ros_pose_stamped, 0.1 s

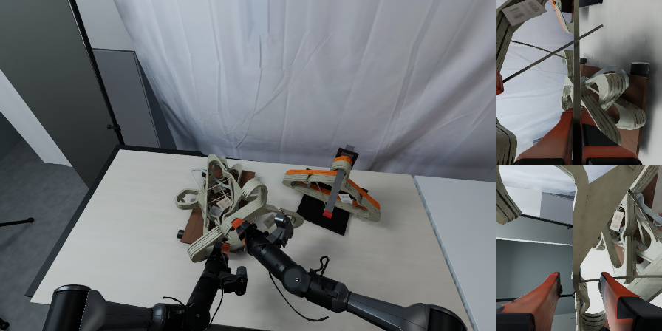R 254 85 278, 69 66 -30, -9 -33 -94, 44. L 231 126 186, 92 -18 -34, -34 5 -94, 6. Camera -95 46 946, 66 4 -75, 9 -100 2
right_pose: {position: {x: 0.2536, y: 0.0849, z: 0.2781}, orientation: {x: -0.767, y: 0.248, z: -0.278, w: 0.521}}
right_gripper: {position: 0.0438}
left_pose: {position: {x: 0.2306, y: 0.1262, z: 0.1860}, orientation: {x: -0.527, y: 0.628, z: -0.446, w: 0.360}}
left_gripper: {position: 0.0056}

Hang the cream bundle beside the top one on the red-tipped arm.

right_pose: {position: {x: 0.2647, y: 0.0930, z: 0.2788}, orientation: {x: -0.763, y: 0.245, z: -0.285, w: 0.527}}
right_gripper: {position: 0.0444}
left_pose: {position: {x: 0.2307, y: 0.1263, z: 0.1859}, orientation: {x: -0.527, y: 0.628, z: -0.445, w: 0.359}}
left_gripper: {position: 0.0000}
